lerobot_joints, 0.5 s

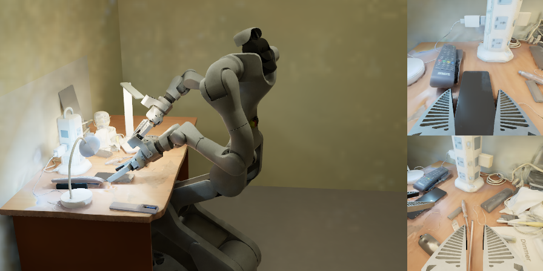R joints -63 -39 -24 -116 21 -65 36, 316 -55 91, 42 57 -71, 80 -60 0, 36. L joints 110 -5 17 -130 -12 45 43, 241 202 22, 77 29 -57, 35 -94 0, 96. Base. Camera -890 1517 818, 44 -83 -34, -88 -47 0
{"right_j1.pos": -63.2, "right_j2.pos": -38.8, "right_j3.pos": -23.6, "right_j4.pos": -115.9, "right_j5.pos": 21.2, "right_j6.pos": -65.3, "right_j7.pos": 36.0, "right_grip.pos": 30, "left_j1.pos": 109.5, "left_j2.pos": -5.0, "left_j3.pos": 16.8, "left_j4.pos": -129.9, "left_j5.pos": -11.8, "left_j6.pos": 44.8, "left_j7.pos": 43.1, "left_grip.pos": 80, "forward.pos": 0.0, "left.pos": 0.0, "turn_left.pos": 0.0}

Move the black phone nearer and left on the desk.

{"right_j1.pos": -63.2, "right_j2.pos": -38.8, "right_j3.pos": -23.6, "right_j4.pos": -115.9, "right_j5.pos": 21.2, "right_j6.pos": -65.3, "right_j7.pos": 36.0, "right_grip.pos": 30, "left_j1.pos": 109.4, "left_j2.pos": -4.6, "left_j3.pos": 16.5, "left_j4.pos": -129.4, "left_j5.pos": -12.1, "left_j6.pos": 44.4, "left_j7.pos": 42.5, "left_grip.pos": 53, "forward.pos": -0.1, "left.pos": 0.1, "turn_left.pos": 0.0}
